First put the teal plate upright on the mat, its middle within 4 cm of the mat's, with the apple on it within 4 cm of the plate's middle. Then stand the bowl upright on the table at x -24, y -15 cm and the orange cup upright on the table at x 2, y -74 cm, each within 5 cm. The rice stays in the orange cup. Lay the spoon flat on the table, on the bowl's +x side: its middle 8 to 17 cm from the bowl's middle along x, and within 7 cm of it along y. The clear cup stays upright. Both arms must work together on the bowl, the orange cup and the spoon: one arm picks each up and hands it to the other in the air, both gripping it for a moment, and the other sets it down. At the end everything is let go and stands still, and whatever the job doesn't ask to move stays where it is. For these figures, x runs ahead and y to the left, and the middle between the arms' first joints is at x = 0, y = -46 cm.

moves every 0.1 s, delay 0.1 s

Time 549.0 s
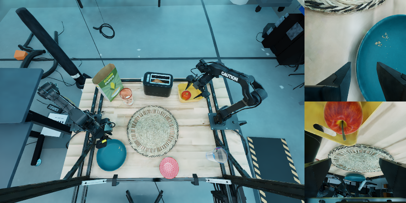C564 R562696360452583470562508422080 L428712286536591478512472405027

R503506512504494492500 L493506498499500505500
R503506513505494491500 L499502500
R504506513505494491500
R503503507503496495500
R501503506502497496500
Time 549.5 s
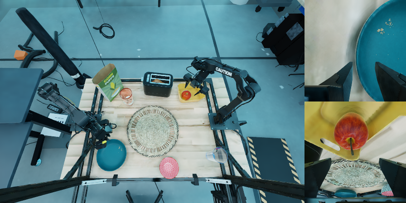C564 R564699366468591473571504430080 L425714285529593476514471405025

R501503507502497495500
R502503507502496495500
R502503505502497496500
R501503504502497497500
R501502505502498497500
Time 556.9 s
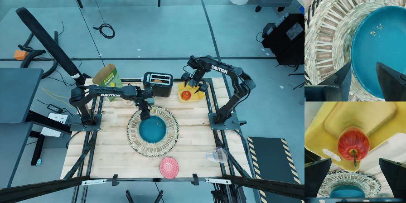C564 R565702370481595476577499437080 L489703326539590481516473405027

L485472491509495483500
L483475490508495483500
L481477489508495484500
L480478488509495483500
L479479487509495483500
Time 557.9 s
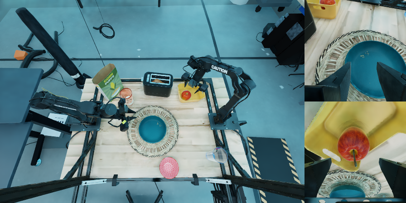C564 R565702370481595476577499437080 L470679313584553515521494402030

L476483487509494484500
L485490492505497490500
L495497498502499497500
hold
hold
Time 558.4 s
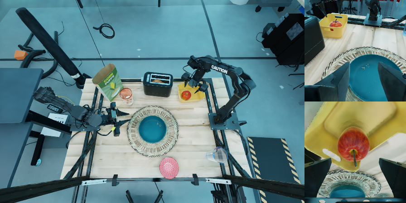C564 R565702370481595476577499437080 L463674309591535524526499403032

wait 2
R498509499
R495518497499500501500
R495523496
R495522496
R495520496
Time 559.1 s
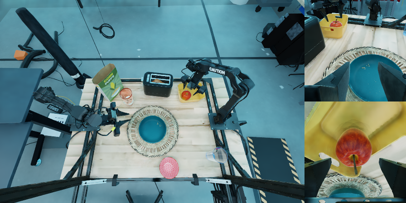C564 R563708369481595475578499437080 L463674309591535524526499403032

R495518495
R496516496
R497515496
R498512497
R498510497
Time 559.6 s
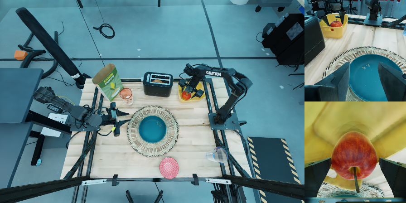C564 R562716367481595475578499437080 L463674309591535524526500403032

R498505499500500500476
R500502499500499500476
R500500500500500500483
R500500500500500500484
R500500500500500500484
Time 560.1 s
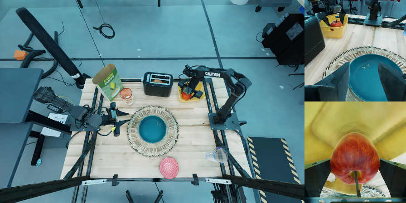C564 R561718367481595475578499437072 L463674309591535524526500403032

R500500500500500500484
R500493500
R500485500
R501467500
R501453500
R500446500
R501447499
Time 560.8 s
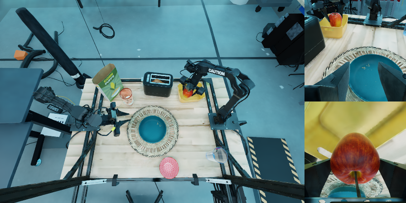C564 R561704367481595475578499437072 L463674309591535524526500403032

R500468499
R501490499
hold
hold
hold
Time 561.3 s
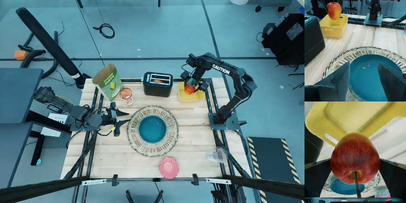C564 R561693367481595475578499437072 L463674309591535524526500403032

hold
R491500492
R483500484
R477500477
R475500475
R474500474
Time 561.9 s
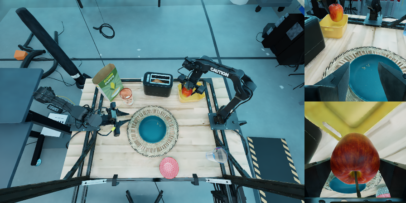C564 R554693360481595475578499437072 L463674309591535524526500403032

R483500483
R483500484
R479500479500501500490
R473499473
R483499484
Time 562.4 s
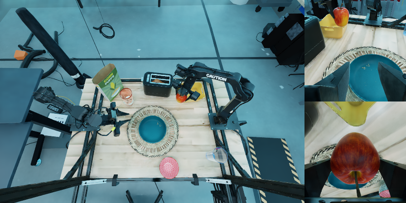C564 R544693349481595475577499437072 L463674309591535524526500403032

R483500484
R478500480
R473500473500501501490
R483500483
R483500484
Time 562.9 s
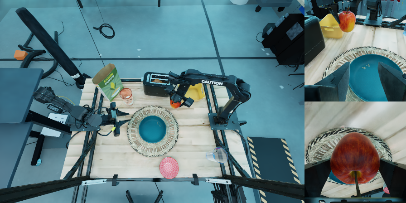C564 R533694339481595476577499436072 L463674309591535524526500403032

R479501480
R474501474
R483501484
R483501484
R478503480
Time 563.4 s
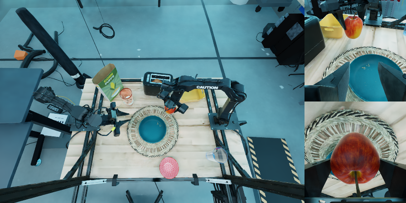C564 R524694330481595476577500436072 L463674309591535524526500403032

R473504473499500500490
R484502484
R484503485
R478505479
R474506473500501500490
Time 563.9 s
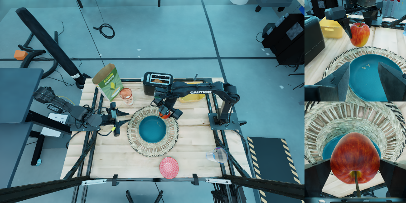C564 R514696320481595476577499436072 L463674309591535524526500403032

R484504484
R484505485
R479508481
R474509474
R484506484
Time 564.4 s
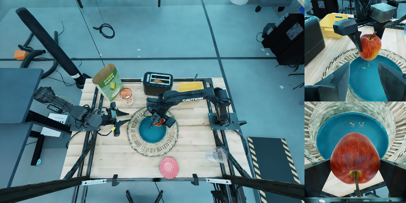C564 R504700309481595476576499435072 L463674309591535524526500403032

R486512487
R483520485
R486519487
R493520494
R497523498
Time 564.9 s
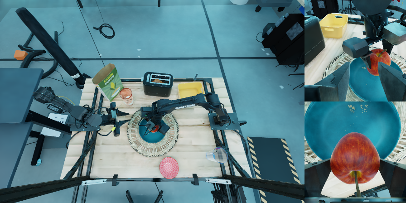C564 R497708302481595477576499435072 L463674309591535524526500403032

R498523499
R500517500
R500510500
R499507500
R499503500500501500514
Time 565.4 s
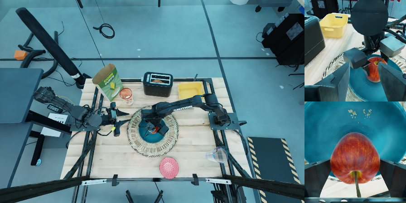C564 R496716302481595477576499434072 L463674309591535524526500403032

R500501500500501500508
R500502500500500500507
hold
hold
hold
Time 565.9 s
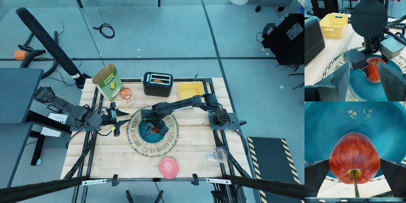C564 R496717302480595477575499434079 L463674309591535524526500403032

R502490501
R503480502
R504467504
R504459505
R505456505
R505457504
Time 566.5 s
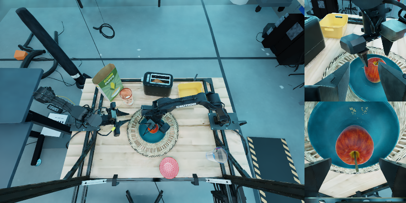C564 R498703304481595477575499434079 L463674309591535524526500403032

R503475503
R501491501
hold
hold
hold
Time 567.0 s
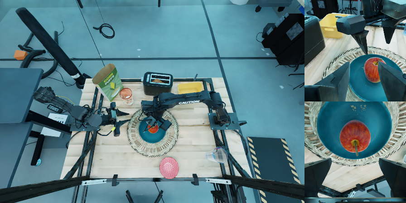C564 R498694305480595477575499434079 L463674309591535524526500403032

hold
R507501487500497502500
R514501475499495504500
R518501467498493505489
R519501468498493505489
R519500468498493506493
R513501478498496504500
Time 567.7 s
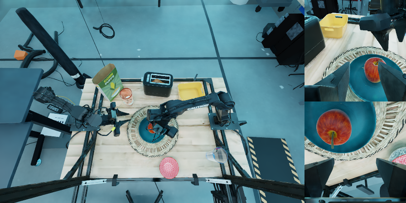C564 R506695292476593473581504442069 L463674309591535524526500403032

R512501478498496503493
R516501474498495504493
R519502467498493505495
R512502478499495504500
R512503479499496504492
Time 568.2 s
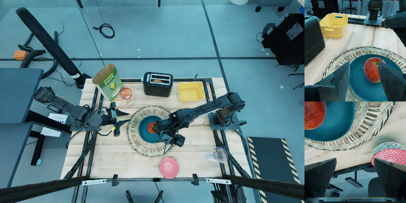C564 R513696279472590467586508450062 L463674309591535524526500403032

R515506474498495505493
R518507469498493505500
R512504480499495503500
R512506480499496503492
R514509475498495505492
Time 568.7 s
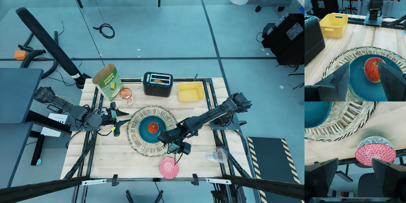C564 R520698268469588463589513457054 L463674309591535524526500403032

R518511468497493506495
R512506480498495504500
R512508480499496503493
R514511475499495504493
R517513471498494505495
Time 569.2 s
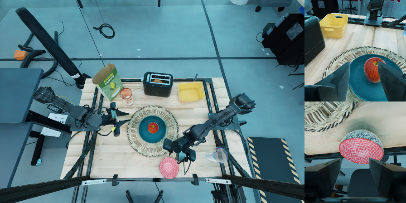C564 R527703256467584457592519465044 L463674309591535524526500403032

R512509480498495504500
R510508484499496503492
R508507484499497503493
R509508485499497502500
R507505489499498502500
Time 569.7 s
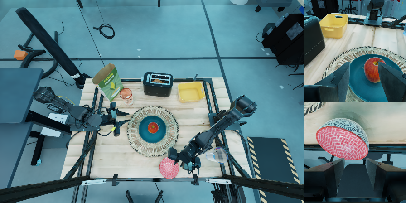C564 R533708246465581452593524472035 L463674309591535524526500403032

R505504491500498502500
R504504492
R503503494500499501500
R503502495
R502501496499499501500
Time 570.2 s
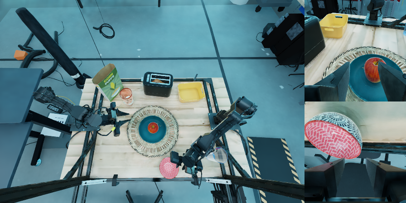C564 R536710242464580451593526474035 L463674309591535524526500403032

R502501496
R502502497
R502502496500499501500
R501502498
hold
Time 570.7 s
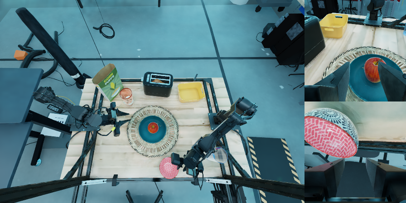C564 R537710240464579450593527476035 L463674309591535524526500403032

hold
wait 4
R496508497
R491516494499501500500
R492520493
R495518494
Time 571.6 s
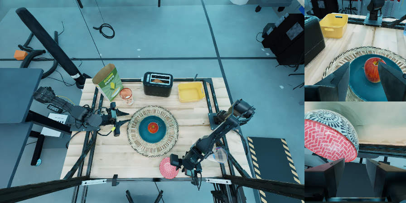C564 R535715238464579450593527475035 L463674309591535524526500403032

R497515496
R498511496
R498506498500500500466
R499502499500500500466
R500500500500500500479
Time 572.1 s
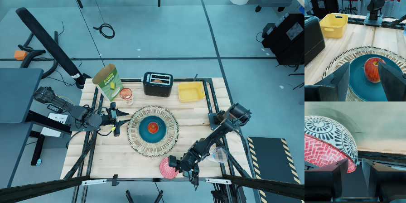C564 R534720237464579450593527475015 L463674309591535524526500403032

R500500500500500500492
R500500500500500500492
R500500500500500500492
R500491500
R500484500
R499464500
R500449500
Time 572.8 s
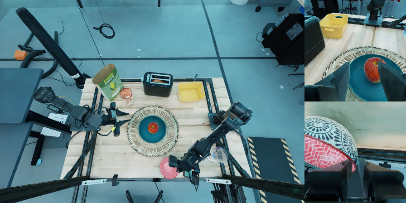C564 R534716237464579450593527476008 L463674309591535524526500403032

R500464499
R499487499
hold
hold
hold
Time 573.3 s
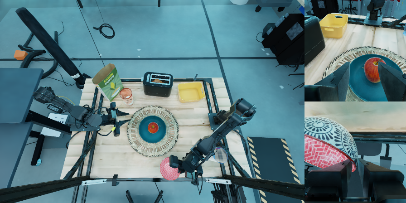C564 R534706237464579450593527476008 L463674309591535524526500403032

hold
R495496504499505500492 L504500498498501502500
R491494507499509500492 L509499496497502503500
R485490512499515500492 L515498494496504504500
R482489515499518500492 L518499493496505506500
R481488516500519500492 L519498492495505506500
R481488516500519500492 L519498492495505506500
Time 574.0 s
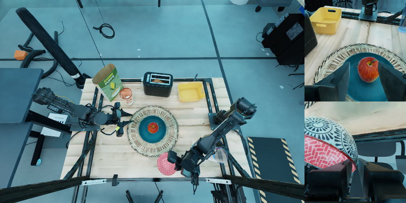C564 R528702241454578458586526456008 L469674307589543518521496402032

R481487516499519500492 L519498492495504506500
R481488517499519500492 L519498492495504507500
R481489517500520499492 L519498492495505507500
R481488516500519500492 L519498492495505506500
R482488516500519500492 L518498492496505506500
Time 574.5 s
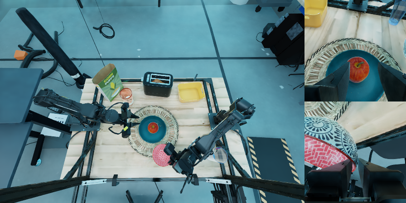C564 R518696249443578476566527430008 L479673303584554506515489402032

R482488516499519500492 L519498491496505506500
R482488516499519500492 L519498491495505506500
R482489517499519499492 L519498492495505507500
R482488516500519500492 L518498492495505507500
R482488517500520500492 L518498492495505506500
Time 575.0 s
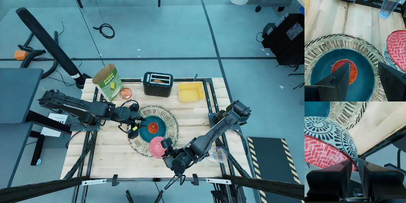C564 R509690257438578495540527412008 L488673299577563495508482402032

R484489515499518500492 L517498493496504506500
R487491513499515499492 L515498493496503505500
R489493510500512500492 L512498494497503504500
R494496506500506500492 L507500497498502502500
R495497504500505500492 L505499498498501502500
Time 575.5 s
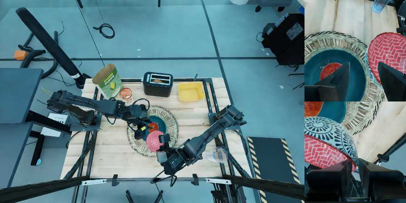C564 R502685263438578512516527405008 L495672296571569486505476403032

R495496505500506500492 L505499498498501502500
R495496505500506500492 L506498498499502501500
R496498505500505500492 L505499498499502501500
R496498504500504500492 L504499498
R497498503500504500492 L504499498499501501500
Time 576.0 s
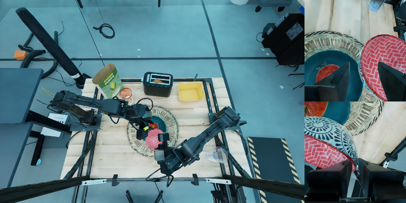C564 R499684265440578517507527404008 L497672295568571483503474404032

R497497503500503500492 L504499498
R496497504500503500492 L504499498499501502500
R497499502 L503499499
hold
hold
